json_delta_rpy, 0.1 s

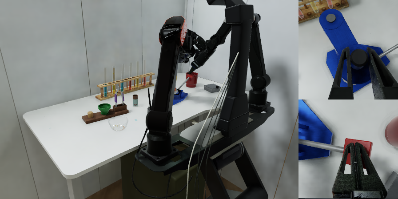R 392 -248 126, 56 19 -81, 33 -94 1, 0. L 362 -71 219, 82 -27 -50, -32 -95 -1, 20. Camera -496 756 501, 73 -57 -39, -61 -79 0

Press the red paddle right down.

{"right": {"position": {"x": -1.0, "y": 5.6, "z": 7.3}}}
